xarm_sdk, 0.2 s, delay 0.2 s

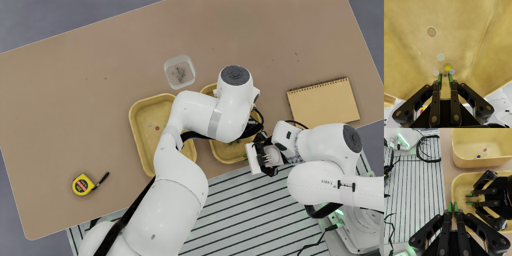R 270 -112 65, 12 58 -81, 99 -5 11, 5. L 336 -93 17, -36 4 -93, -12 -99 0, 16. Camera 258 66 1251, 13 -4 -99, -33 -94 0
right.set_servo_cartesian([269.7, -111.6, 64.8, 172.1, -35.2, 91.9])
right.set_gripper_position(53)
left.set_servo_cartesian([336.2, -92.8, 16.6, 179.8, 21.0, -6.8])
left.set_gripper_position(172)

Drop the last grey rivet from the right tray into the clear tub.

right.set_servo_cartesian([269.8, -111.7, 64.9, 172.1, -35.1, 91.9])
right.set_gripper_position(1)
left.set_servo_cartesian([336.2, -93.1, 16.9, 179.8, 21.0, -6.8])
left.set_gripper_position(5)
